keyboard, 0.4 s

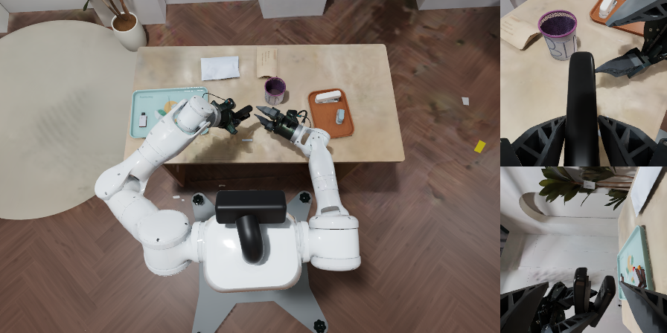R 22 1021 531, -86 -7 50, -6 100 5, 71. L -60 1028 515, 50 80 34, 57 0 -82, 29. Camera 1189, -1 95 30, 100 1 0

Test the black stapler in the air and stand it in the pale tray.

R> a34 r1 w22 k4 e2 j2 x13 L> a4 r1 w2 q1 l1 x12
